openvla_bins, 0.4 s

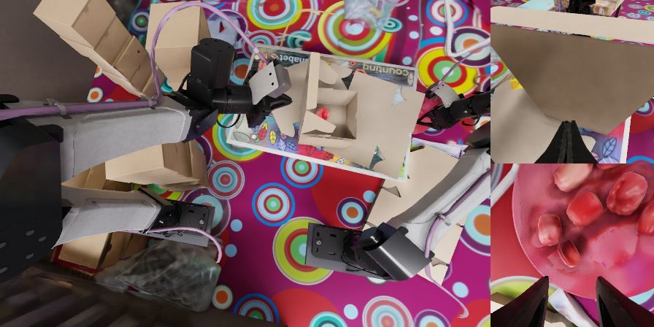R 602 -152 685, -15 3 99, 83 -54 14, 40. L 90 -140 459, 93 -8 35, 17 96 -23, 0. Camera 756, -8 -20 -98

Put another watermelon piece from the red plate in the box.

123 130 151 134 114 127 114 128 128 128 128 128 128 0
